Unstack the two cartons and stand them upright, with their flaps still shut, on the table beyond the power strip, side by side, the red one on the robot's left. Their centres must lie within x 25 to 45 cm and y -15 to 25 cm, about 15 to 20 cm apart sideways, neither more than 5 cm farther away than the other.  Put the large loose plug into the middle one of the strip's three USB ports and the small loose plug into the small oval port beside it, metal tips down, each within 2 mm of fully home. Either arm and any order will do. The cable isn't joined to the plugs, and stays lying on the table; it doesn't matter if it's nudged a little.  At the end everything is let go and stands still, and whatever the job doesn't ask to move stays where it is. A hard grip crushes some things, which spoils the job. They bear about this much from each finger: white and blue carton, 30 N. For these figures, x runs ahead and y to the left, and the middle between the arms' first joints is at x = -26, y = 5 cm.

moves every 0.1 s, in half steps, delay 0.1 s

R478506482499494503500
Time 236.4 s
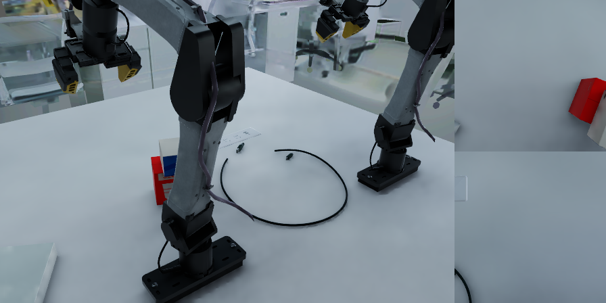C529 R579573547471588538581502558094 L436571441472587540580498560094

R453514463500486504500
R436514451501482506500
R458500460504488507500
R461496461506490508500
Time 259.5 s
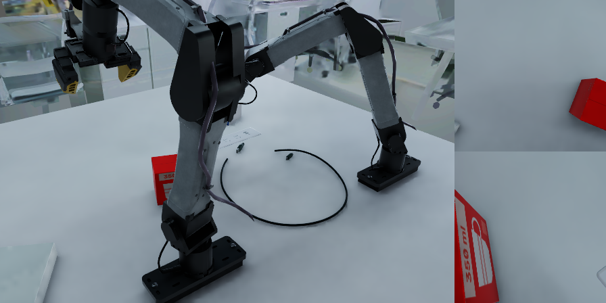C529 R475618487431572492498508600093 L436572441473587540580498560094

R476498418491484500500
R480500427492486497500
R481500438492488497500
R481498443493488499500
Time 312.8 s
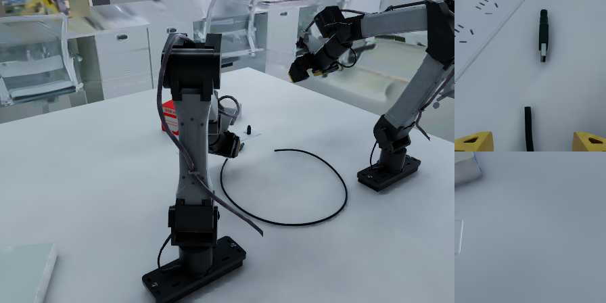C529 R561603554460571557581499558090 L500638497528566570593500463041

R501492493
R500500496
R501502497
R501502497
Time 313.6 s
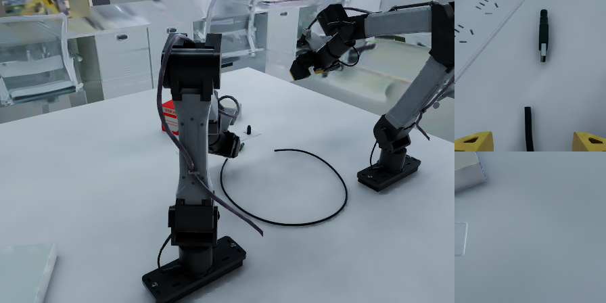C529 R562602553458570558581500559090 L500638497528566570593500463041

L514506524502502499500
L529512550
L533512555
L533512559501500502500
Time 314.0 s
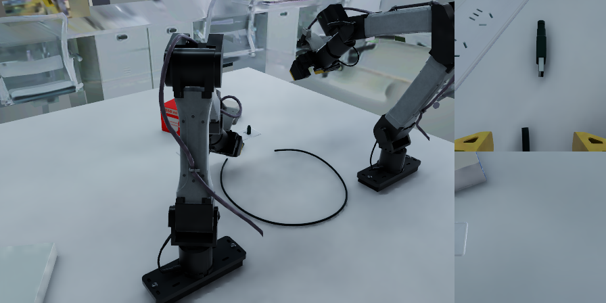C529 R562602553458570558581500558090 L503640502529565570592500461041

L527510560503498501500
L522512554
L517516543
L511516537
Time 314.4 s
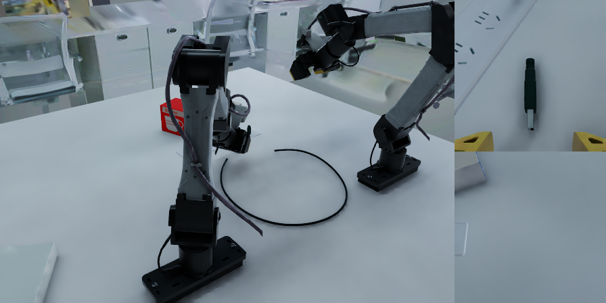C529 R562602553458570558581500558090 L508642511531564570591501459041

L510516533499496498500
L505512524
L504514518497496499500
L504514513
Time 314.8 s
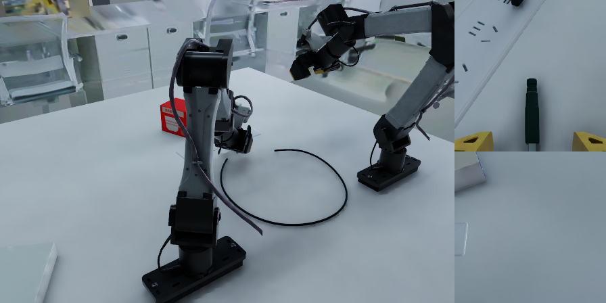C529 R562602553458570558581500558090 L510645516531565570591501459041

L505516511
L503516510496498500500
L503516510
L503514510
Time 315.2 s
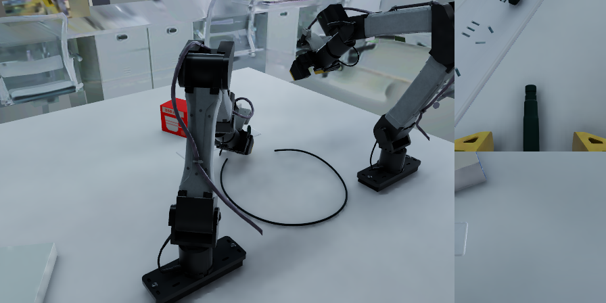C529 R562602553458570558581500558090 L511647518531565569591501458041

L502516504
L501512502
L501506502
hold
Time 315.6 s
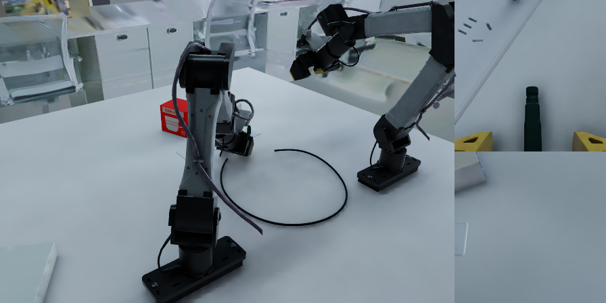C529 R562602553458570558581500558090 L511649519531566569591500458041

hold
hold
hold
hold
hold
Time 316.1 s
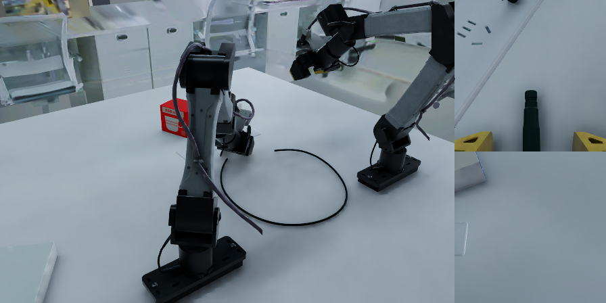C529 R562602553458570558581500558090 L511649519531565569591500459041

hold
hold
hold
hold
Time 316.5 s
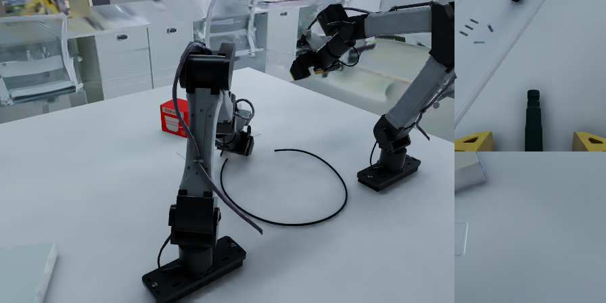C529 R562602553458570558581500558090 L511649519530566569591500460041

L499500498498500501495
L499500498498500501495
L500500500500500500490
L500498500500500500490
L500498500500500500490
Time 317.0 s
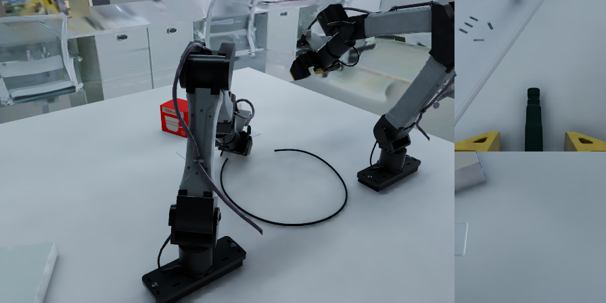C529 R562602553458570558581500558090 L511649519530566569592500460030

L500498500500500500490
L500498500500500500490
L500498500500500500490
L500498500500500500492
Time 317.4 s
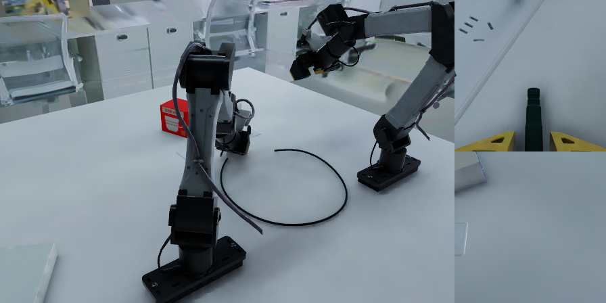C529 R562602553458570558581500558090 L511649519530566569592500460015

L500498500500500500494
L500498500500500500495
L500498500500500500495
L500498500500500500495
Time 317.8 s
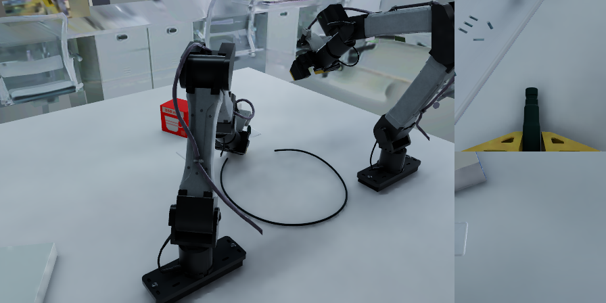C529 R562602553458570558581500558090 L511649519530566568592500460008

L500498500500500500495
L500498500500500500505
L504472507506504499500
L507444514513506498500
L519440520515522499500
L530440525516536501500
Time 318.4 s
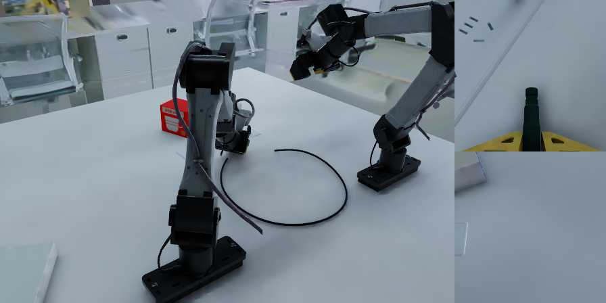C529 R562602553458570558581500558090 L511648519531567568591500459008

L539446525514548502500
L544460521512554501500
L544478517510558502500
L540496514508560503500
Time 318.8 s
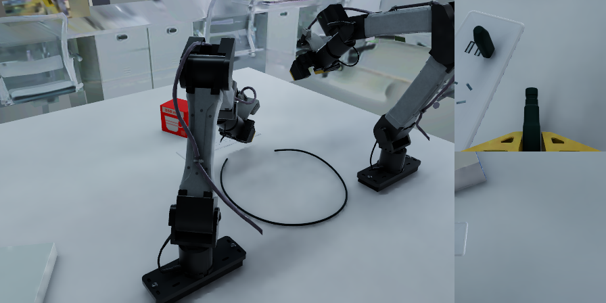C529 R562602553458570558581500558090 L518640524544564563581502442008

L536508509504560503500
L532506511505558502500
L528504511509554500500
L525508510508550498500
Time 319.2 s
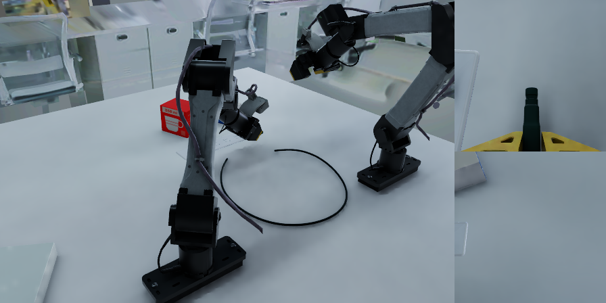C529 R562602553458570558581500558090 L524641526557566548562502422008

L514520502505536497500
L505526497503524496500
L496528493500514496500
L496524495498510496500
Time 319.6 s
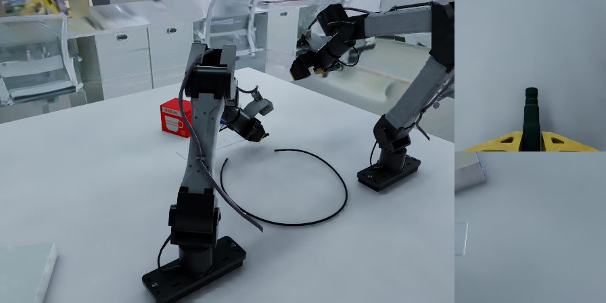C529 R562602553458570558581500558090 L527644527564567539549503413008

L494520496498508496500
L492520497498506496500
L492522497498504496500
L491524495497504495500
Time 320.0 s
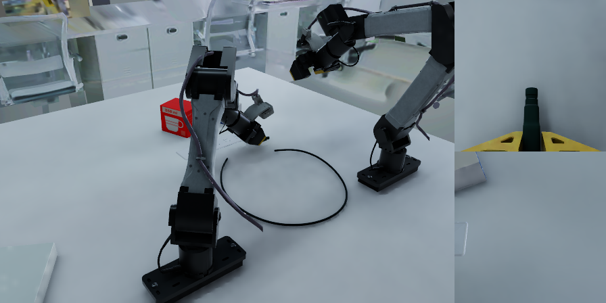C529 R562602553458570558581500558090 L528646526564567536547502412008

L492520497497504495500
L492514497499504494500
L491510500500504496500
L491506500
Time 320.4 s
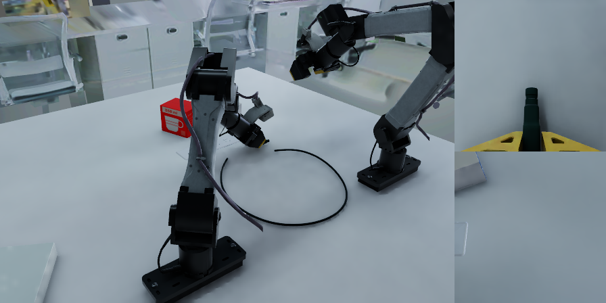C529 R562602553458570558581500558090 L528648526564568535547501412008

L491506500
L491508500
L493508499
L496504500
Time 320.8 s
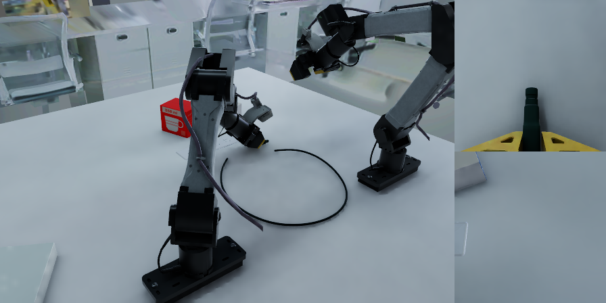C529 R562602553458570558581500558090 L527648526565567535547501412008

hold
hold
hold
hold
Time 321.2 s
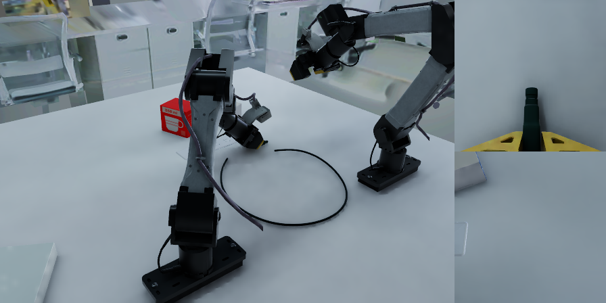C529 R562602553458570558581500558090 L527649525566566534546500411008

hold
R489512492503484501500 L500500500500498500533
R477526485506468504500 L500500500500500500533
R470534479506458504493 L500472504506498499517
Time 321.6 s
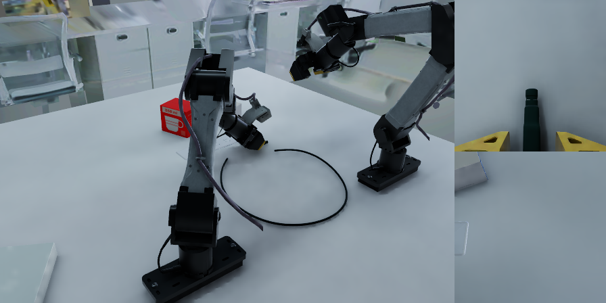C529 R561603553457570557580500560090 L527649526567566534546500411031

R470534475506454504493 L497442508513498498500
R472522480506460504500 L498430510513498498500
R472522478506460504495 L477418494511488499505
R470524479507458505495 L455408480509478500505
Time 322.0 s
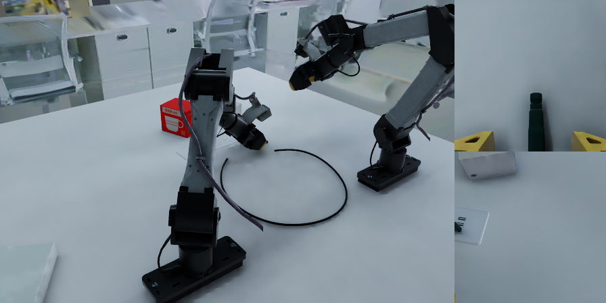C529 R557608550445567550567500574082 L527647526567565536546502411041

R474528479504462505500 L447416473504474500500
R474534479504462503494 L437432466498468501506
R472534478504460503494 L432450457494464501506
R474532479504462503500 L432460453490462503500
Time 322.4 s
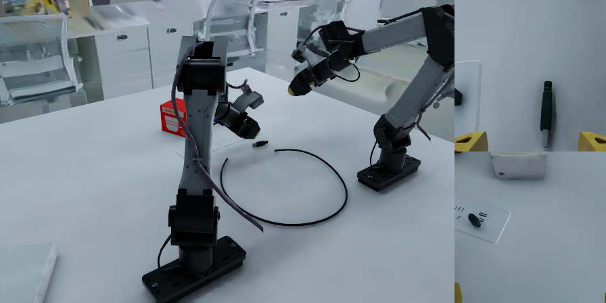C529 R553611547436564542553498585075 L519636523563564545555504417048

R473534477504460503494 L429456455492460502505
R473534477504460505494 L427450456493458504505
R473532477504462505500 L429454455495460503500
R475532477504460505494 L428454453493460504506
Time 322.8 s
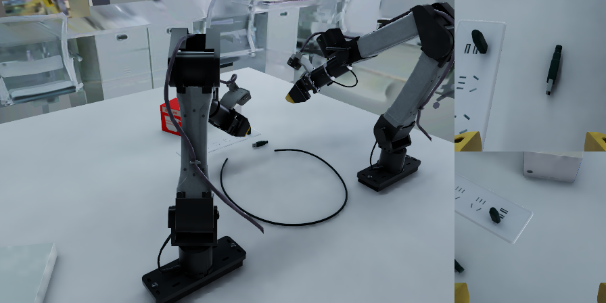C529 R549616545428562531538497593068 L508630517554566552569502427054

R473532477504460505494 L426458449492460502506
R475532477504460505500 L428464448490460503500
R476532474504460505495 L427464447490460503505
R474530475505460506495 L427466442490460503505
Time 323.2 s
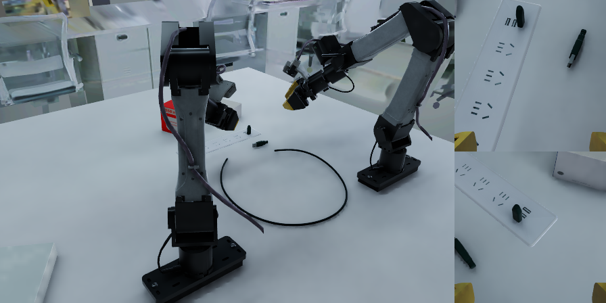C529 R546621542423561519521495598061 L497624511544568559580500440061

R475528477505462506500 L431468445490460503500
R475528477506460508494 L428468444490460503506
R472526476507458510494 L427468442490458503506
R472520478507460510500 L430472443490460503500
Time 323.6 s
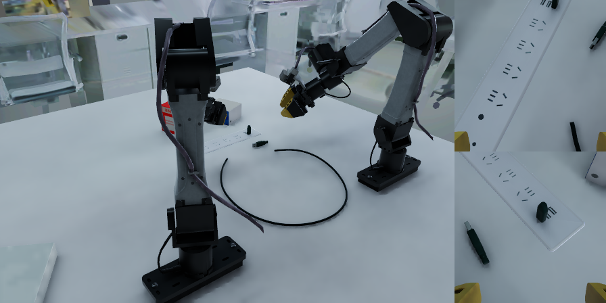C529 R543626539421561507504494600054 L487618504533570563589499455068

R468514480508460512494 L429470441492460502505
R465510484511458513494 L428472439490460503505
R465506488511460513500 L431476440490460503500
R463508484511458513494 L430474443490460503506
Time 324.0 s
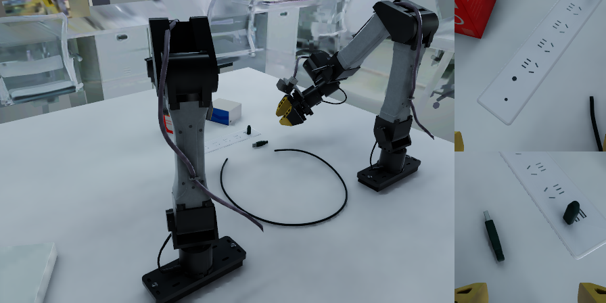C529 R541632536420560494487493599047 L475612497521573565596497472074

R463512483509458513494 L429472441492460502506
R465514484509460513500 L431468445493460504500
R474522484503468510500 L430460447495460504505
R480526486499474507500 L428454448495460504505
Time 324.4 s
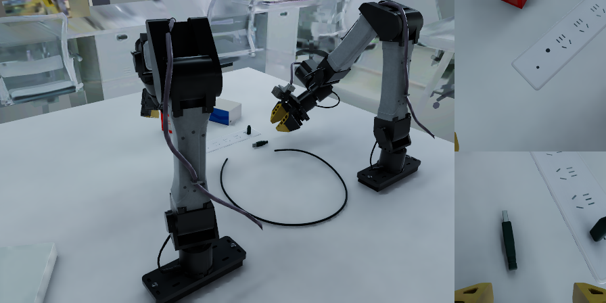C529 R537637533421559481470492595041 L465609489510577563599495490081

R483528488495480504500 L429448455498462505500
R483514493496486506500 L427442456499460507506
R486500498499490507500 L429442455500462509506
R485490501500492509500 L432446456500462509500
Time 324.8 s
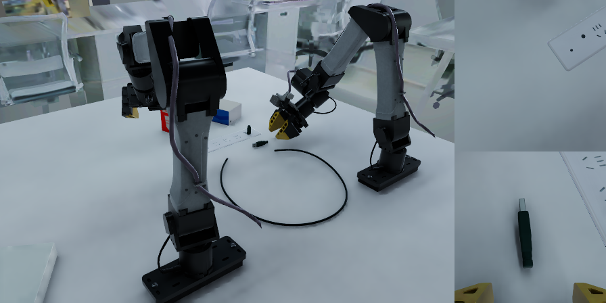C529 R537642531424559474463494593041 L454605482499580560600495507088

R485490501500494509500 L450456466500472509500
R485492501499494507500 L460462468501476506505
R487492500499494507500 L465464468501478506505
R489494501498496505500 L465464468501478506500
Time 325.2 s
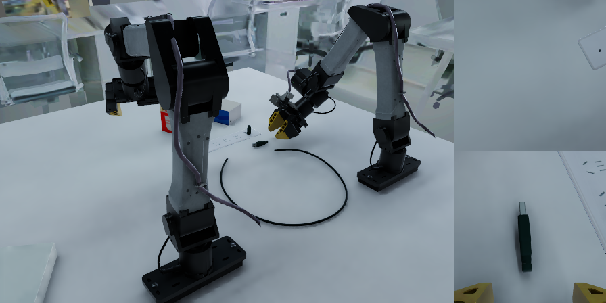C529 R536642531423558473462493592041 L447601478491581558598496520093

R494496501 L469462473501480506500
R496498500 L472464476502482508500
L476468478502482508500
L480472477501484506500
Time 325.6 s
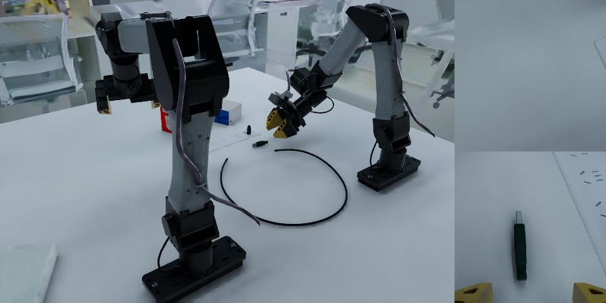C529 R535641531422556471461493592041 L443599476487582556596497526094

L480472477501484506500
L480472477501484506500
L483472479501486506500
L487476482501488506500
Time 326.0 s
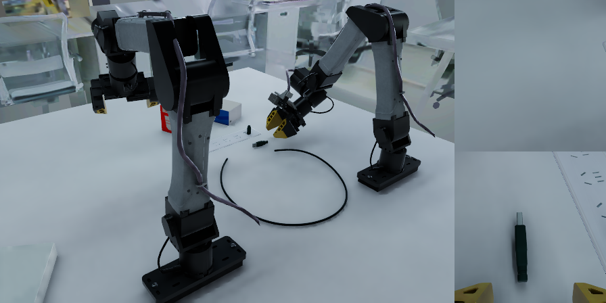C529 R535641531422556471461493592041 L440598474485582555595497530094

L490478485501490506500
L493480486501490506500
L493482486501492506500
L494482487501492506500
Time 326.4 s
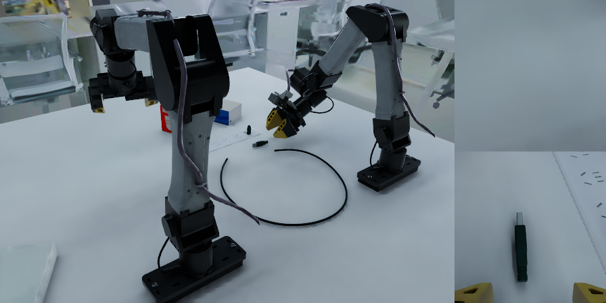C529 R535641531422556471461493592041 L440597474484582555595498531094

L494482487501492506500
L497482488503494505500
L496484493502496504500
L498492496
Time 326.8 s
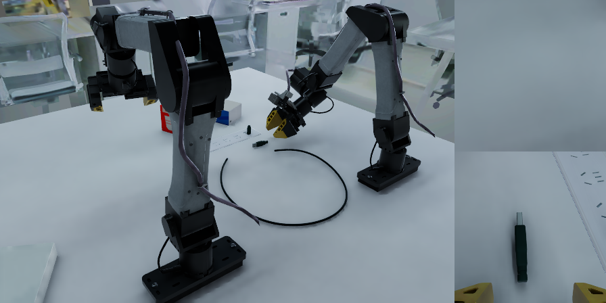C529 R535641531422556471461493592041 L439595472481582555594500534094

hold
L500504500
L500504500
L502504499
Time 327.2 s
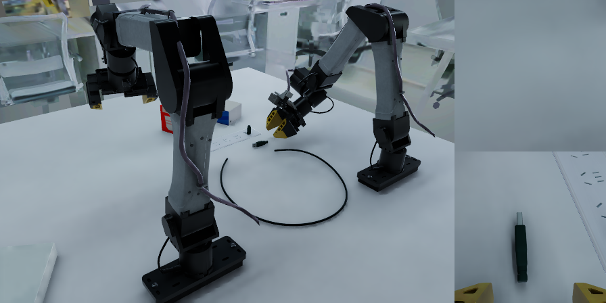C529 R535641531422556471461493592041 L439594472480581555594500535094

L500504500
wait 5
R494512492499496498500
R487522486496492497500
R483526484496490497500
R488516490499494498500
R491512495500494500500
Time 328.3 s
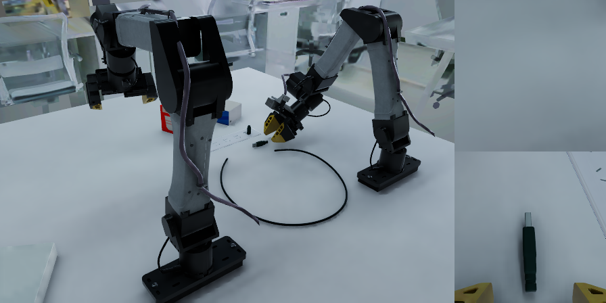C529 R533644529425557467458497591041 L439594472480581555594500535094

R493512499500496500500
R492514497499496498500
R493514495
R491514495499496498500
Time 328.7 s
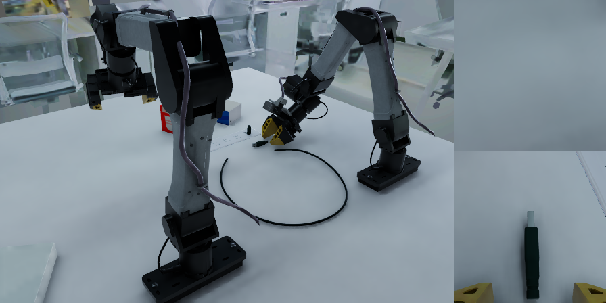C529 R532647528426557465456499590041 L439594472480581554594500535094

R492514497497496499500
R493510499
R497504499
hold
